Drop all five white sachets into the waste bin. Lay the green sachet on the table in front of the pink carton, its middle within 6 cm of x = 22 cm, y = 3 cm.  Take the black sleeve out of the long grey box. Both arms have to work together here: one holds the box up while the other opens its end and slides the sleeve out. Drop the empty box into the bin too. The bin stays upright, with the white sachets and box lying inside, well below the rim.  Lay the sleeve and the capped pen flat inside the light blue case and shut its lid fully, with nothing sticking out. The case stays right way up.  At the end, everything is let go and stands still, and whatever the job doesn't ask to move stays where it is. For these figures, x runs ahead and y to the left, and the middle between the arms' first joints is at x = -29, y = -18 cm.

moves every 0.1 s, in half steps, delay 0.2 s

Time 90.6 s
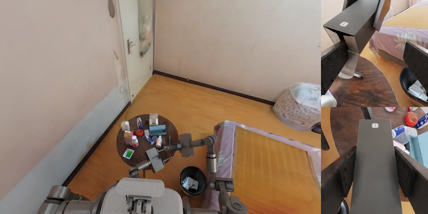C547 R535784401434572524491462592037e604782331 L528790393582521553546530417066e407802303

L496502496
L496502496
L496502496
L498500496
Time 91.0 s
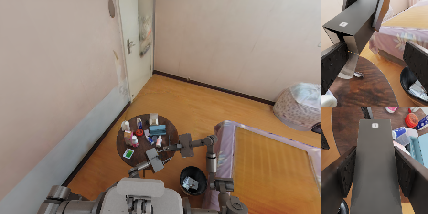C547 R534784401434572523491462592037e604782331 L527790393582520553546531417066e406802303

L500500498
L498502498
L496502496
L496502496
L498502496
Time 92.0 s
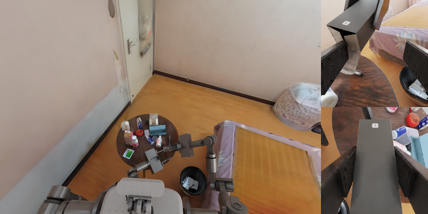C547 R534785400434572523491462592037e604782331 L526790392582520553546531417066e404803302

L496502498
hold
hold
hold
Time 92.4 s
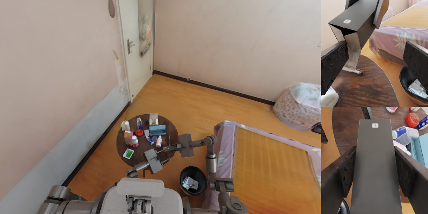C547 R534785401434572523491462592037e604782331 L525790391582520553546531417066e403803302

hold
L500496510
L501492520
L503490520
L507492516
L506496508
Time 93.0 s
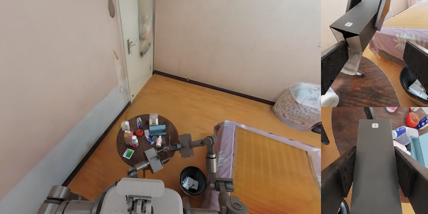C547 R534784401434572523491462592037e604782331 L526790392583520553546531417066e403802303

L504500498
L503504488
L501508484
L499508482
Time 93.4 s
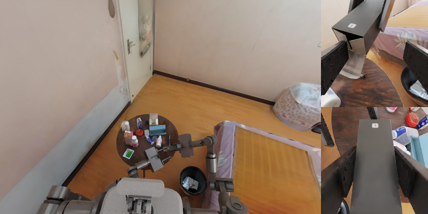C547 R534784401434572523491462592037e604782331 L526790394582521553546531416066e404802305

L499506484
L499508484
L499508482
L499508482
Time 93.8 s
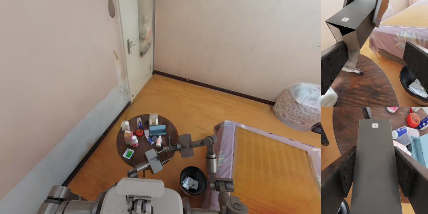C547 R534785400434572522490462592037e604782330 L525791391582521554546531417066e404803301

L501506484
L496498500502514506500
L491492514505526512500
L493490522507524512500
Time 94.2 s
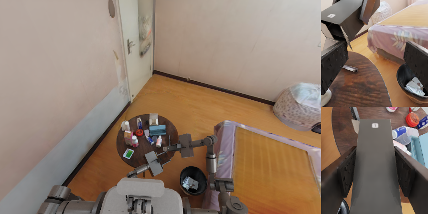C547 R535785401434572523491462592037e604782330 L526793387583522551544531415067e402803301

L499490522504522510500
L507492516502516506500
L511492511502508504500e513490521
L505494512502508504500e514494509
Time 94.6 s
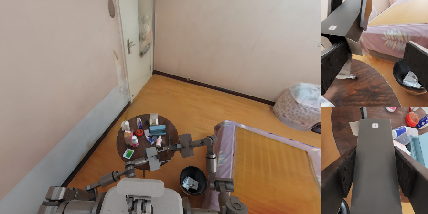C547 R535785401434572523491462592037e604782331 L526790390589526537526536410067e390796324

L499492514498508502500
L495492516
L495494514
L493496510e513508485
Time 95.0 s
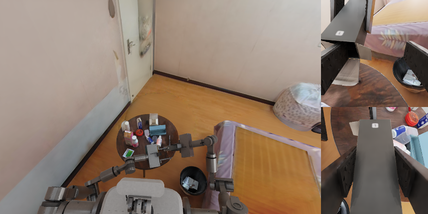C547 R535784401434572524492462592037e604782331 L527789392591528531520537409067e390793330

L490496506e515512477
L490498506
L490500504
L490498506500502502500
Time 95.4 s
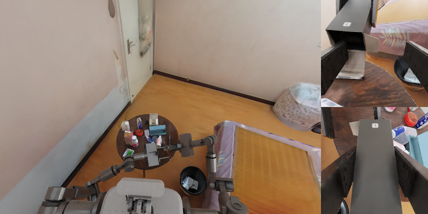C547 R535784402434572524492462592037e604782331 L525789395590529531519537409066e390793330

L492496508502506502500e499492512
L494498508502506502500e504496506
L496498506498504502500
L496496508500504502500
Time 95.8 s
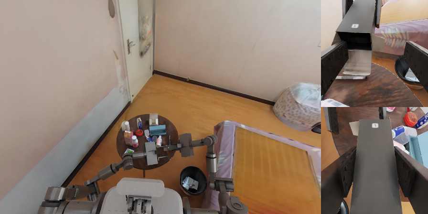C547 R535784402434571524492462592037e604782331 L523788396591529529517539410066e389792331

L496494508502506502500
L496496506
L496498508500504502500e508498504
L498498506e512498501
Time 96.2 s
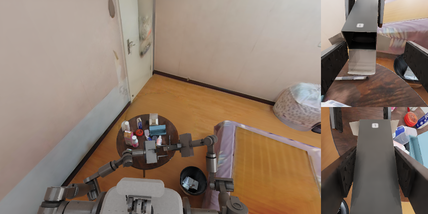C547 R535784402434572524492462592037e604782331 L523788397592530526513539409066e388789335

L498496504500504502500
hold
L498496502e510506492
L496502500e511512483
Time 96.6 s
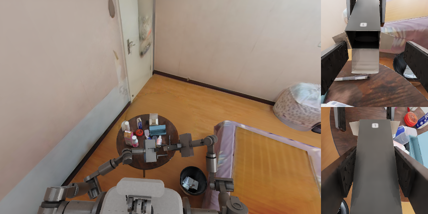C547 R535784402434572524492462592037e604782331 L522787398592532523509540409066e388788337

L496502500
L496500500
L494500500
L494500500
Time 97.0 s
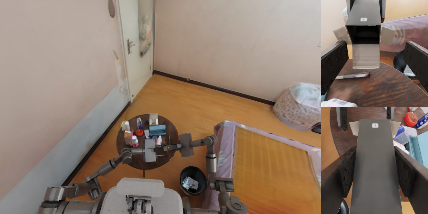C547 R535784402434572524492462592037e604782331 L521788399592532523509540409066e389789336

L496502498
L496502498e505508488
L494500500e505508490
L496502502
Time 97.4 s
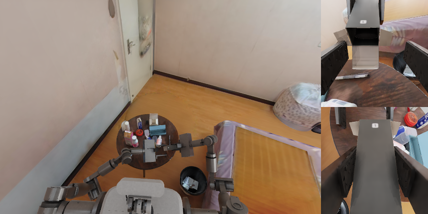C547 R535784402434572524492462592037e604782331 L521788398592532523509540409066e389789336

hold
hold
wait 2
R500496500501500486490 L497506510502498500492
R500492500501500474490 L493514518506496500492
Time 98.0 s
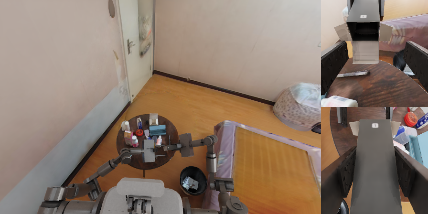C547 R535784401434572524492462592037e604782332 L519789398592533523509540409066e389790334

R498488502501498478490 L495512516504496500484
R498488502501498480490 L501514512504496500484
R498488500503500476490 L505520516506496502484
R496488500503500476490 L507520514504498502484
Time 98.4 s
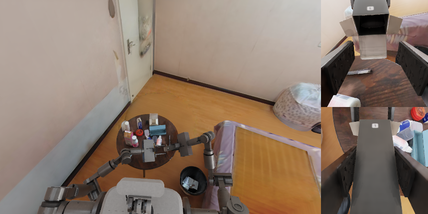C547 R534783401446581523485464592037e602777338 L519791401591531526511542410048e389791333

R494488502501500472490 L506514508506496500484
R496486502502500466490 L506514504508496500484
R494484502502500464490e442454543 L508512502508496502484
R492486500502500464490e432456537 L510510503508494502489
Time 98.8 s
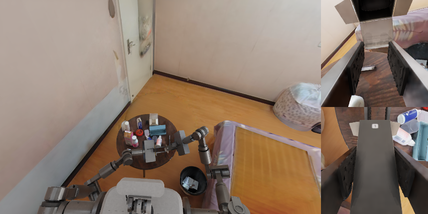C547 R534781401464590524477467592037e596769346 L520795404590531530513546412024e391792331

R488486499502500464490 L510508502508494500500
R490486500502500462490 L508506500508496502500
R492490502501500480490 L504504500508496502500
R496494500e474502495 L502500500508494500500
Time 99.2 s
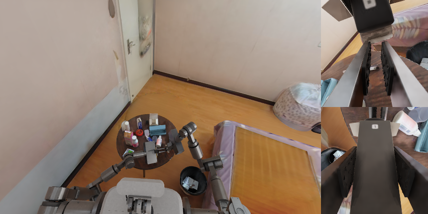C547 R532779401490596525469473591037e585760354 L522797404589529535516552416011e394795326

R504504500499500516490e497534476 L498498500508494502500
R506510500498500532490 L494494500508496502500
R510514500498500536490 L490492498508496500500
R508514500500500536490 L490490498508496500500
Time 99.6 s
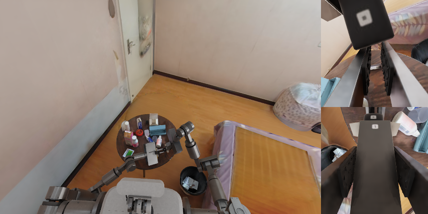C547 R531777401490596525468473591037e581759354 L522797404587528540518557420011e397797321

R508516500498502536490 L490490497508494502500
R508516500498502536490e518554451 L488488497508494502500
R506514500498500534490e511550449 L490486497506496500500e491506488
R504514498498500532490 L490488497506496500500e490504493
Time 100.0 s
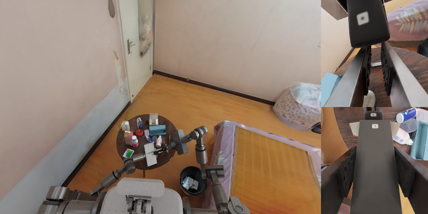C547 R533780401462589524478466591037e589771344 L519796404585527546521563425010e398799316

R502510498499500522490 L494492498506498502500
R502506498500500508490 L498496500502500500540
L500498500500500500540
L500500500500500500528
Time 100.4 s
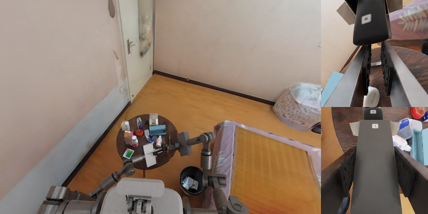C547 R535782401446581524485463592037e592779336 L517794404584525549522566428010e397800314

L500500500500500500509
hold
hold
hold
